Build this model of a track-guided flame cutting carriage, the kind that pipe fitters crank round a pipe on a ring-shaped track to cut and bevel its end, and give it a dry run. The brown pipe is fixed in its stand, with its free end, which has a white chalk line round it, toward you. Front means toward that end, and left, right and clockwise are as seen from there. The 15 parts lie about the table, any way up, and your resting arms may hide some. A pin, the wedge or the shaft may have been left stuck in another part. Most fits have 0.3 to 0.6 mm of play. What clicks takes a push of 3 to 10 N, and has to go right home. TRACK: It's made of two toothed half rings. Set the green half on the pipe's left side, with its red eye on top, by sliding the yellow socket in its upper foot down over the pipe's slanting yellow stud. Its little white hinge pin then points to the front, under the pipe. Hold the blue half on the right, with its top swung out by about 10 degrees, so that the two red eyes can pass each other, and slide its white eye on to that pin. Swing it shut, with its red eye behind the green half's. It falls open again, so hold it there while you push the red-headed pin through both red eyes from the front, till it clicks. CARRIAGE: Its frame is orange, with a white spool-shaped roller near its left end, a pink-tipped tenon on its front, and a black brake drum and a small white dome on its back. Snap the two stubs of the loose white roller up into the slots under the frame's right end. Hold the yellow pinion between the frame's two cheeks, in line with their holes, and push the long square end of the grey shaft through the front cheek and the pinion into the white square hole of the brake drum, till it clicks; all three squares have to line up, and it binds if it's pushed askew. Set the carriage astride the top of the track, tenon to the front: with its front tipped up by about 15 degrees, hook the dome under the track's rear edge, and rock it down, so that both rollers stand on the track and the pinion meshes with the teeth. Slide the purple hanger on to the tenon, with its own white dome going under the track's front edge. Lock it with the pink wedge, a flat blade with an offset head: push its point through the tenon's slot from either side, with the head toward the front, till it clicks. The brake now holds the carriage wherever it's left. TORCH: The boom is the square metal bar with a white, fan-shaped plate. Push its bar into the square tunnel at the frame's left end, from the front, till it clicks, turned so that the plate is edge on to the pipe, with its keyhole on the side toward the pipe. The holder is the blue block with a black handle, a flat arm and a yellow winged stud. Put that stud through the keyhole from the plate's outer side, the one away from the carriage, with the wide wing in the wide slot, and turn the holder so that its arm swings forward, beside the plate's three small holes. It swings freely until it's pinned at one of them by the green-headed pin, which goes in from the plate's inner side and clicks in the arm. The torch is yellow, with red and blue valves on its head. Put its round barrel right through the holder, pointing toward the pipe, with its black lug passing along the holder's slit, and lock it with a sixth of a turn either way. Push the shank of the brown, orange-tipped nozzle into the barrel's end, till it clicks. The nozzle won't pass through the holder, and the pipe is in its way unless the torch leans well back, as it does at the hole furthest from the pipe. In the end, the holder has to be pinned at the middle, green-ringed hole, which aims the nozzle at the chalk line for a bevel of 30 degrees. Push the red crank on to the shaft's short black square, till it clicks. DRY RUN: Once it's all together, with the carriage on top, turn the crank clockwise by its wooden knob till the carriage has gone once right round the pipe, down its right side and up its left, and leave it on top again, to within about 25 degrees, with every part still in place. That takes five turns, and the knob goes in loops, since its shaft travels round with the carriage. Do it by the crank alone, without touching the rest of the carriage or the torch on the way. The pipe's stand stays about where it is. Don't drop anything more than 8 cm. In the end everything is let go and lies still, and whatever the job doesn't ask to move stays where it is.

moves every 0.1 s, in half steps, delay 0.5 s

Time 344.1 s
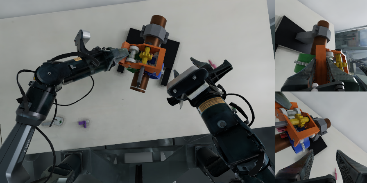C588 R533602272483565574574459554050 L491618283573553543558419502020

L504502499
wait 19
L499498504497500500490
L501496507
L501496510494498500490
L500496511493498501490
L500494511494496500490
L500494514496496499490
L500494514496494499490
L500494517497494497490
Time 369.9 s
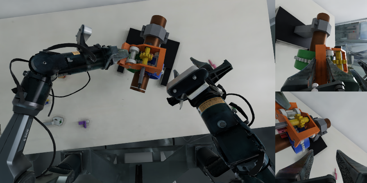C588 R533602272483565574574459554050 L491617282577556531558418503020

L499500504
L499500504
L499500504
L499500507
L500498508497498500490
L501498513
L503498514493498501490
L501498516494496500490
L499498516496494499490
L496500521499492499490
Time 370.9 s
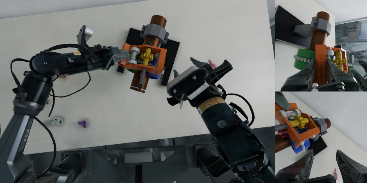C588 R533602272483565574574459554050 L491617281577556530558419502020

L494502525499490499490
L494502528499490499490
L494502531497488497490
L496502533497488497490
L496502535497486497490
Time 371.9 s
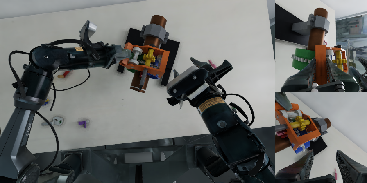C588 R533602272483565574574459554050 L493616281578559524560420499020

L494504534499482496490
L494504531499484496490
L494502525500488497490
L491502520501490499490
L489498514503494500490
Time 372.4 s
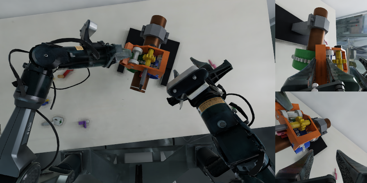C588 R533602272483565574574459554050 L493616282577559523561421499020

L490498513504496501490
L490498513
L492498511
L494498508
L494498508
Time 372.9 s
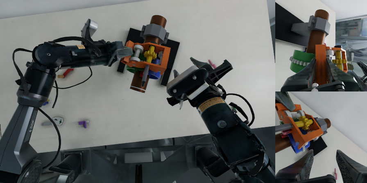C588 R533602272483565574574459554050 L494617283578558524559419504020

L494498508
L496498507
L496498507
L496500507
L496498507
L496500504
L503500486
L501500487
L501500487
L503500489
L500498489493512499490
L499498490489518500490
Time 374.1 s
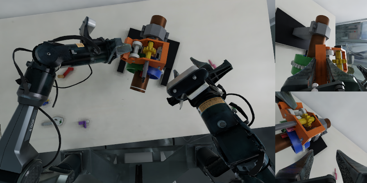C588 R533602272483565574574459554050 L493617286577557529559419504020

L500498492490514501490
L503498492492508500490
L506498492494504500490
L506500492
L506500492
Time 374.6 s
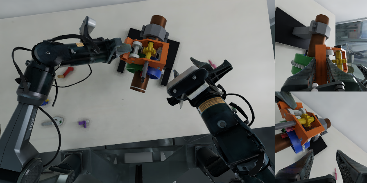C588 R533602272483565574574459554050 L493617286577558526559419504020

L507498493
L506500494
L504500496
L503498497
hold
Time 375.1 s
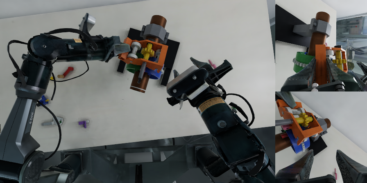C588 R533602272483565574574459554050 L492617286578559521560420503020

hold
L503500500500500497490
L504500501499502496490
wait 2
L504496499
L503496500
L503496500
hold
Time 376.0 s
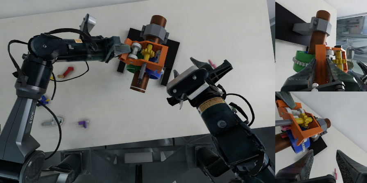C588 R533602272483565574574459554050 L492617285578559519560420504020

hold
hold
hold
L499500496
L497502494
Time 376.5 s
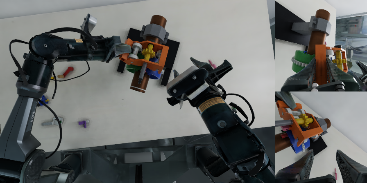C588 R533602272483565574574459554050 L493617285579558519558419505020

L496504490
L494504489500498503490
L494504489
L496502490
L494502489
L494504489
L494506489501500501490
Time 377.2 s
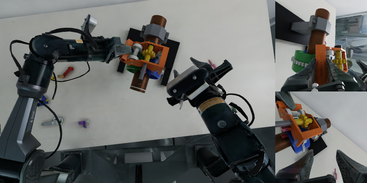C588 R533602272483565574574459554050 L493617284579558518558419504020

L494508489503500500490
L494508489504498499490
L494510489
L496508490
L496508493
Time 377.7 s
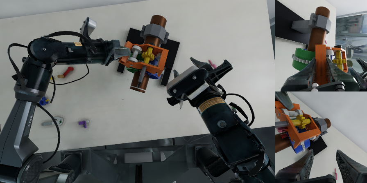C588 R533602272483565574574459554050 L492617283579558519559419504020

L496508493
L497508494
L497508494
L496508496
L496506496
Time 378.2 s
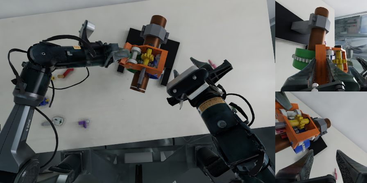C588 R533602272483565574574459554050 L492617282580556521558418501020

L499506496
L500506497
L499506499
L499506499
L499504499
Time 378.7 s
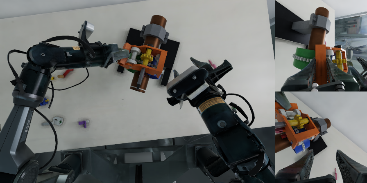C588 R533602272483565574574459554050 L491617281580556522558418502020

L499504499
L500504500
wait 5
L500502497506502500490
L499504496510502499490
L499504496514502497490
L499502496516502496490
L499502496516500496490
L497504497516500496490
L499504499516500496490
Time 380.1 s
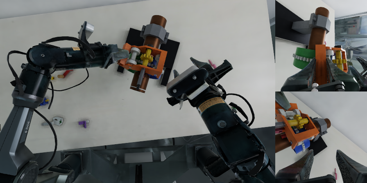C588 R533602272483565574574459554050 L491617281580556522557418501020

L500502497516502496490
L500502500518502496490
L500504503518500496490
L500502503513500496490
L500500503507500499490
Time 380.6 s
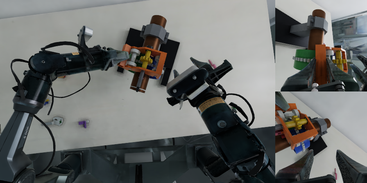C588 R533602272483565574574459554050 L491617281581552527555417494020

hold
hold
hold
L501500501500498500517
L501500501500498500517
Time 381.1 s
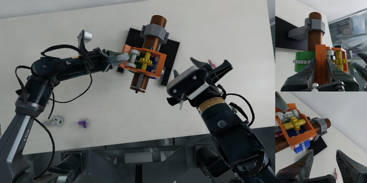C588 R533602272483565574574459554050 L491618281583546532552416484020

L501500501500498500513
hold
hold
hold
hold
L489494497
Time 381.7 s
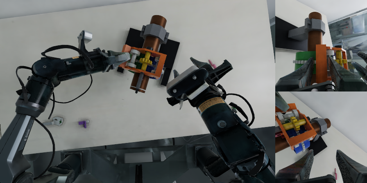C588 R533602272483565574574459554050 L491618281583546532552416484034

L479490493
L482492493
L479492493
L479494490
L477494489
L483498491
